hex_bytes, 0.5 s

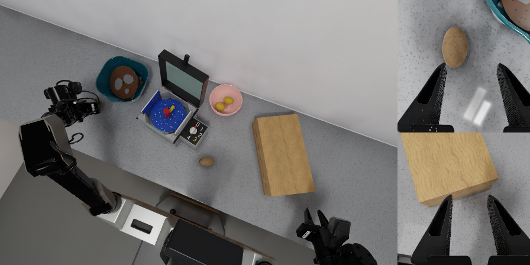R 372 692 -95, 16 64 75, 98 0 -21, 39. L -461 809 326, -2 82 57, 100 0 5, 55. Camera 907, 0 97 24, 100 0 0

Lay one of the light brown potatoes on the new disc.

8008008008008008009817EB74486E7EE80D830702
